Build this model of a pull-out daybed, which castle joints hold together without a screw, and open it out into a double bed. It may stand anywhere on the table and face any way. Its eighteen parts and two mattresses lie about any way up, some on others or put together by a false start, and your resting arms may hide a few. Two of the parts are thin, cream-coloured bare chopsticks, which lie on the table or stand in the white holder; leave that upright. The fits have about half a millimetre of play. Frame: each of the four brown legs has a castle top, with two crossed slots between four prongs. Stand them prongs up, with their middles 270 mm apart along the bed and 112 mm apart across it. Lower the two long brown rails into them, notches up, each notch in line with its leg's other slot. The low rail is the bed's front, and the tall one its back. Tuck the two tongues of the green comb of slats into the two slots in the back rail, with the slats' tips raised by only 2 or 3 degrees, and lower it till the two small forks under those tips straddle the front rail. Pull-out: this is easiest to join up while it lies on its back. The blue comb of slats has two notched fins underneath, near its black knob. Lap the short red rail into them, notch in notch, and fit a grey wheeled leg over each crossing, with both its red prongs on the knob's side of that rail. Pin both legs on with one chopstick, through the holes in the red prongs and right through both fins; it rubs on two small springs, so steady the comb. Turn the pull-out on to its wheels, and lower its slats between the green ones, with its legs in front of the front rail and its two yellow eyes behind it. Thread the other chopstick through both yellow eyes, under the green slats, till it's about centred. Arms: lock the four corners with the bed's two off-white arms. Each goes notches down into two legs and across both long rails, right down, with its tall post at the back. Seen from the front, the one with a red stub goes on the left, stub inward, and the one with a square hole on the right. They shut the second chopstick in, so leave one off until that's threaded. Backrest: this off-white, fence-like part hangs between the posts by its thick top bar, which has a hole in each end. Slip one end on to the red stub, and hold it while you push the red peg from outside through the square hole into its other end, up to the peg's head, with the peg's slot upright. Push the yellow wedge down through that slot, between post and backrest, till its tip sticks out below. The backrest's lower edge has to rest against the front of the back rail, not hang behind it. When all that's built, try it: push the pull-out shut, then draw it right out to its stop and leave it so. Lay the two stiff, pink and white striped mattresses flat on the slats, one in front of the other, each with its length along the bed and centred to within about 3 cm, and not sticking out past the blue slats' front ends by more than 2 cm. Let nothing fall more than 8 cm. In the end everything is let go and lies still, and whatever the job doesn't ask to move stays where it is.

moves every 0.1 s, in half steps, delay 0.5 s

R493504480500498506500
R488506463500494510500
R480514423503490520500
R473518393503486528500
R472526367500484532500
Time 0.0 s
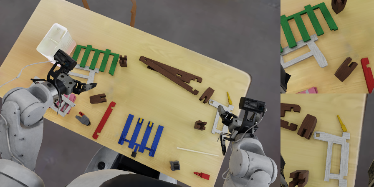C576 R587683277519562576597501475121e555673157 L443678313551561562579497438120e402662198

R469526361500484534500
R471528359502486534500
R469528359502486534500
R471530363500486532500
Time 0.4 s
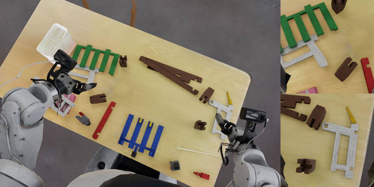C576 R582684264503561579597516483121e550670146 L443678313551561562579497438120e402662198

R474530369498486532500
R481526401497490524500
R489520430497494514500
R492508466498496508500
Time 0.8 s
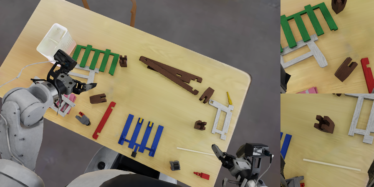C576 R574688238477556580591540498121e543659126 L443678313551561562579497438120e402662198

R499506486
hold
hold
hold
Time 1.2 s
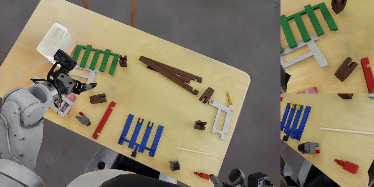C576 R569691218461550577583556506121e539648115 L443678313551561562579497438120e402662198

L500482500500500500460
L500462500500500500460
L500422502502500500460
L500394502502500500460
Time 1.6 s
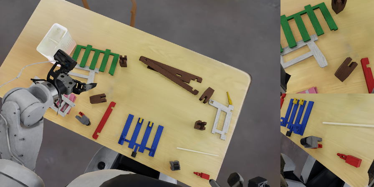C576 R569692217460550577582557506121e539647114 L443678313551561562579497438120e401662199

L502382502502504506468
L502386502499506512482e412462596
L510418494491516528495e384428626
L515452483482526543500
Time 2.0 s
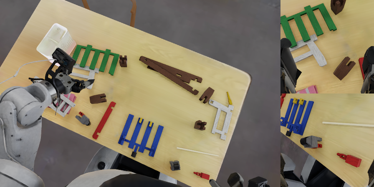C576 R569692217460550577582557506121e539647113 L443672312551561560579495439078e398661203

L523478477475534553500
L521494477471536561500e402252661
L519502475467538566500e453120638
L515502477467538568500e557058605
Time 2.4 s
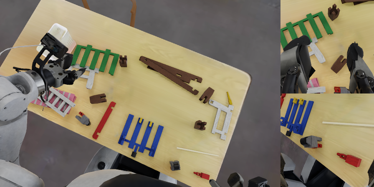C576 R569692217460550577582557506121e539647113 L444652311548569555576499435047e385651221

L511504475464538576500e649100595
L517506471460542584500e721176598
L531516469460544580500e747276598
L543530470463542570500e743370591
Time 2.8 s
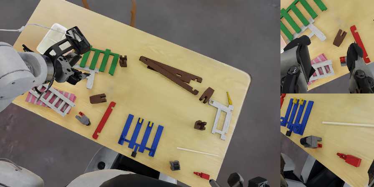C576 R569692217460550577582557506121e539647113 L451649305532591528555507417047e370612248

L531564480476528545500e672458570
L512584491489512521500
L498598496496504508500
L498602498
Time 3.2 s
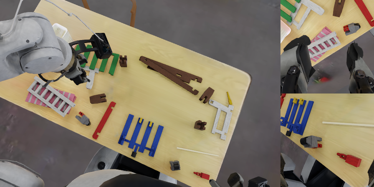C576 R569692217460550577582557506121e539647113 L452649300495600504532506406047e386565263

L496606494
L496606494
L496606496
L496606496
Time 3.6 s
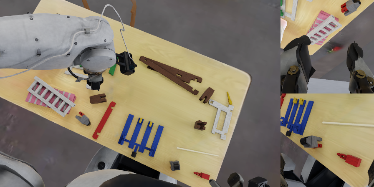C576 R569692217460550577582557506121e539647113 L457664298475597497518501402047e414556275

L496606496e528576537
L496606496e524580533
L500604494
L500598496
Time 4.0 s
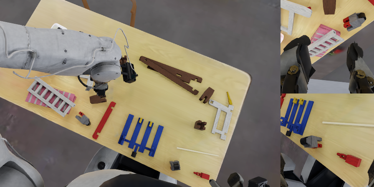C576 R569692217460550577582557506121e539647113 L457684298475597497518501402047e421566283

L498572496
L496550498
L498524500
L498510500
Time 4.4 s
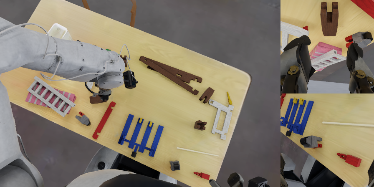C576 R569692217460550577582557506121e539647113 L457707298474597496518501402047e427580289

hold
hold
L496508500
L494516498500498500500
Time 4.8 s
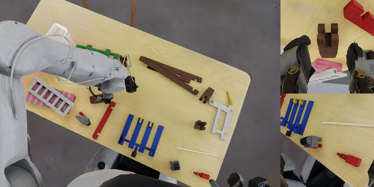C576 R569692217460550577582557506121e539647113 L456716297474596496518501402047e430587291

L488530497
L484538495
L484538495
L488534497e524516501
L494524498e528506499
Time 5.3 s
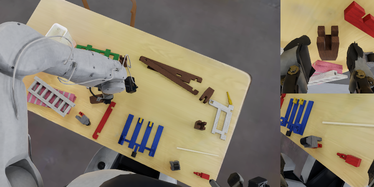C576 R569692217460550577582557506121e539647113 L456717297474597496519501402047e431589291

L494512500
L496506500
hold
L500500500498500500460
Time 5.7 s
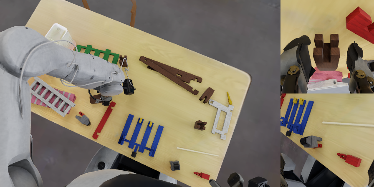C576 R569692217460550577582557506121e539647113 L454724296475597495520501402047e432593292

L500500500498500500460
L500500500500500500464
L498500498500500500464
L498500498500500500464
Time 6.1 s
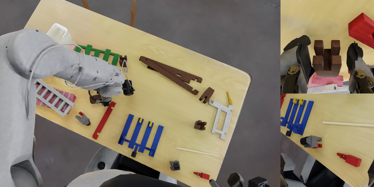C576 R569692217460550577582557506121e539647113 L453726296474596496519501402047e435594292

L500496498
L500492500
L500478500
L498468500e508466496
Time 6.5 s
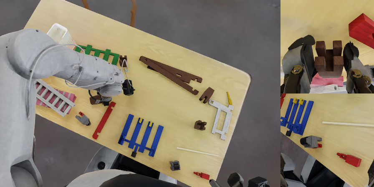C576 R569692217460550577582557506121e539647113 L453726297474597495519500402036e435594292

L500458500e506458494
L500454502
L500462502
L498472500
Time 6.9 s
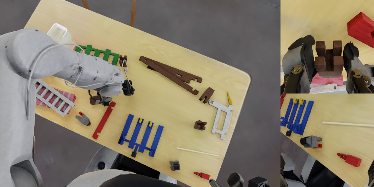C576 R569692217460550577582557506121e539647113 L453724296474596495519500402036e434592292

L498486500
L500494498
hold
hold
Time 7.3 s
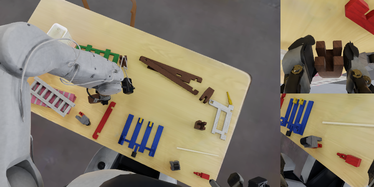C576 R569692217460550577582557506121e539647113 L453717297474597495519500402036e434586291

hold
hold
hold
hold
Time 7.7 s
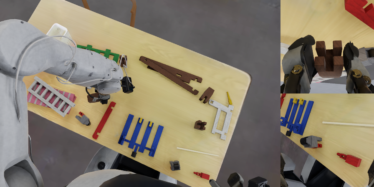C576 R569692217460550577582557506121e539647113 L453715296474596495519500402036e433582290

L500482500
L500462500
L500424502
L500396502
L500384508504498498490
L498382510508498496490e434428459
L479410519525494489490e410440454
L467438528541490480490
L445472531551486472490
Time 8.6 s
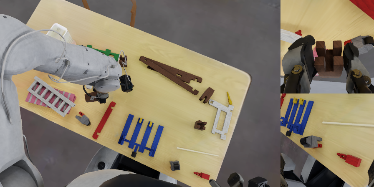C576 R569692217460550577582557506121e539647113 L452702296474596494519500402036e428574287

L434490539560484465490
L433500531554484455490
L445500525543490446490e352542413
L475500515527500437490e375542406
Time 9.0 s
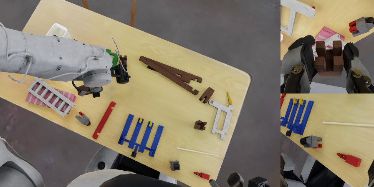C576 R569692217460550577582557506121e539647113 L447683302483597515526519405036e409562277

L502502506513508431490
L530498499501522434490
L544498492495534438490
L561498483491544442490
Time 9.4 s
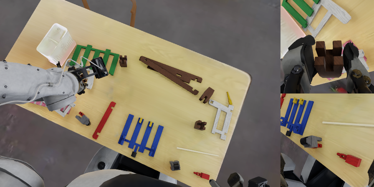C576 R569692217460550577582557506121e539647113 L438682310509587548541541418036e389563266

L571502479489550446490
L583502476490556452490
L589500478490558454490
L595496481490560460490
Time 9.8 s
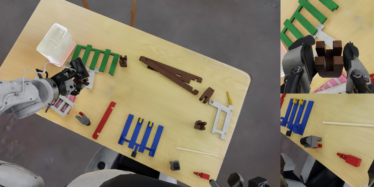C576 R569692217460550577582557506121e539647113 L446681308557570543542521411036e373573255

L601492485492562462490
L598500491496554468490
L584518496497544478490
L540562496500528494490
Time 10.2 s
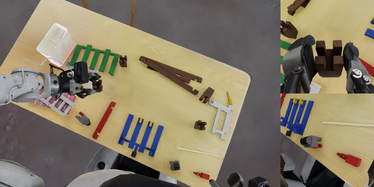C576 R569692217460550577582557506121e539647113 L463681299588547504504502400036e369599254

L518586501500512498490
L504596502e549532524
L500596502e549526524
L496580502
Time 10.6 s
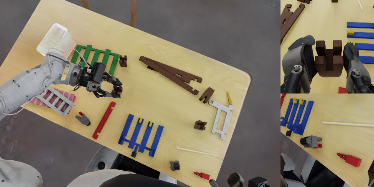C576 R569692217460550577582557506121e539647113 L480683294590527467465501406036e378633256

L498564502
L498538504
L498524502
L498512502
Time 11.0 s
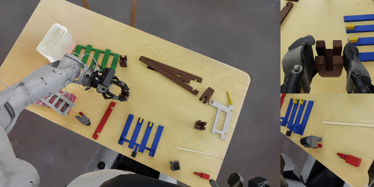C576 R569692217460550577582557506121e539647113 L483701294589525462460502408036e389639265

L500506500e504494508
L500500502e500492508
L496502502
L496502502
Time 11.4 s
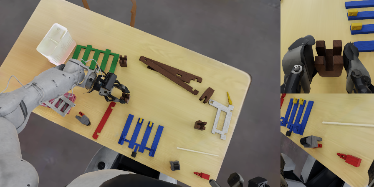C576 R569692217460550577582557506121e539647113 L482710294589526462460501408036e395642267

L496502500
hold
hold
hold
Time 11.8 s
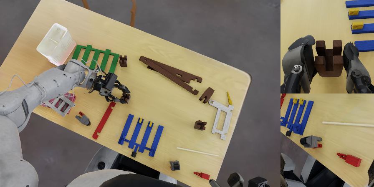C576 R569692217460550577582557506121e539647113 L483710294589526462460501408036e396642268

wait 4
L500504498
L500506498
L500508498
L502510498
L502508498
Le506496508
Le504494508
hold
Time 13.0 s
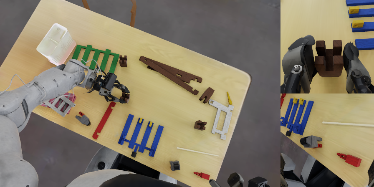C576 R569692217460550577582557506121e539647113 L482711294589526462460501408036e396642268

hold
hold
hold
hold
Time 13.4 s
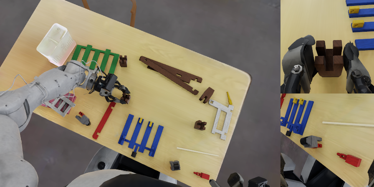C576 R569692217460550577582557506121e539647113 L483712294589525462460501408036e397642268

L496502502
L496502502
hold
hold
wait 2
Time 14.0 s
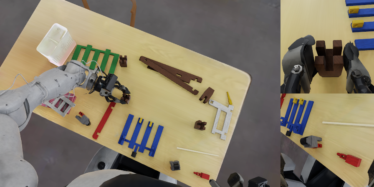C576 R569692217460550577582557506121e539647113 L483712294589525462460501408036e397641269

L498500500500500500514
L498500500500500500511
L500500500500500500509
L504498500
L504498498
L504496498
L498492500
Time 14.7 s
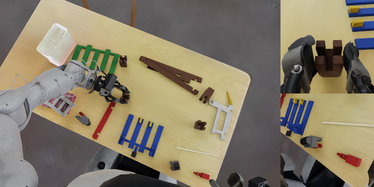C576 R569692217460550577582557506121e539647113 L482712294589526462460501408045e397641269

L492490504
L475488511
L461484518
L463486520
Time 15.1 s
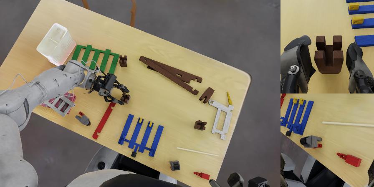C576 R569692217460550577582557506121e539647113 L481712294589527462461501408046e396641269

L473488515
L488490507
L498494504e502490508
L504494500e504492508
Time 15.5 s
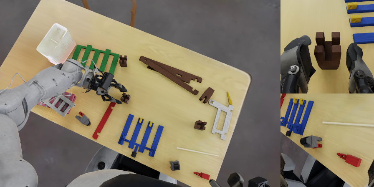C576 R569692217460550577582557506121e539647113 L476711296589526462460501408046e395640269

L504496498
L504496500
L506494500
L506494500
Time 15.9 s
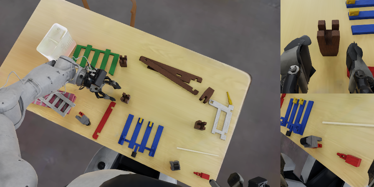C576 R569692217460550577582557506121e539647113 L472710298589526462461501408046e394638270

L506494500
L506494500
L506494498
L506496498
